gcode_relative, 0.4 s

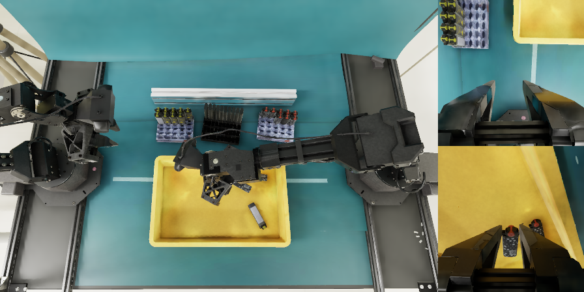R -30 -14 58, 2 -21 -98, 88 -46 12, 19. L 43 260 213, 1 -41 -91, -100 -2 0, 31. Camera -158 24 806, 29 -1 -96, 0 -100 1

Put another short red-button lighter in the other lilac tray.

T1 G91 G1 X27.5 Y-42.7 Z30.6 A5.5 B-6.7 C-8.8 S4.3
T2 G91 G1 X0.0 Y0.0 Z0.0 A0.0 B0.0 C0.0 S32.0
